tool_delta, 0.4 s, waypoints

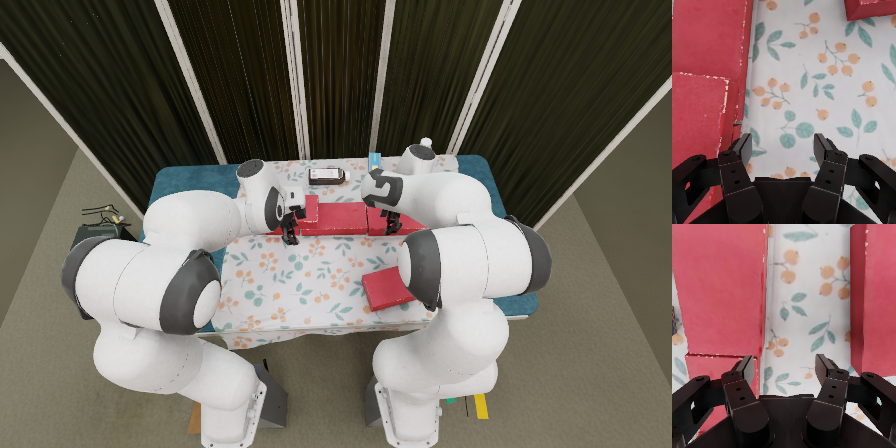R 166 995 621, -16 99 -3, 12 -1 -99, 60. L -129 983 575, 23 97 2, 12 -1 -99, 59. Camera 1136, 0 85 53, 100 0 0

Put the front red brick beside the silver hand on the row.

R621606496498495487501 L611628555504497488499
